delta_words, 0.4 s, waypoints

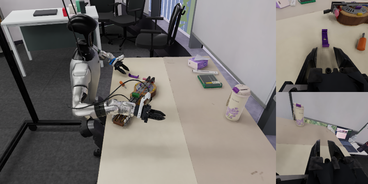R 109 601 643, 98 16 -14, -10 -25 -96, 21. L -84 737 1263, 79 49 -38, -43 0 -90, 44. Camera 768, 0 59 81, 100 0 0

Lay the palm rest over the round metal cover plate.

R right 0 close 1 L right 22 down 19 near 12 tipleft 1 open 1
